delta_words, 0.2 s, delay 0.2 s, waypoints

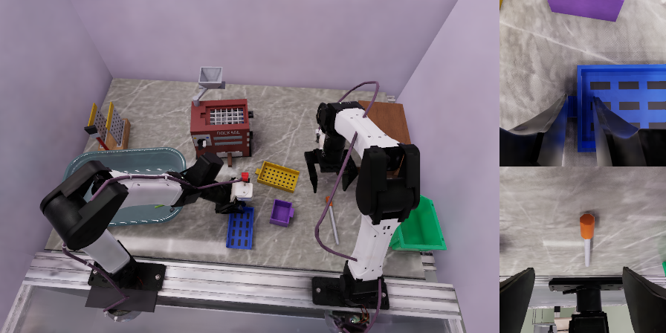R 244 774 373, 6 97 -23, 100 -5 5, 83. L -18 820 325, 82 58 -6, -8 0 -100, 22. Camera 849, 1 87 50, 100 -1 0

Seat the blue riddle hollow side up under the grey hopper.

R right 5 down 4 away 2 tipnear 6 ccw 1 tipleft 2 open 1 L tipaway 0 open 1
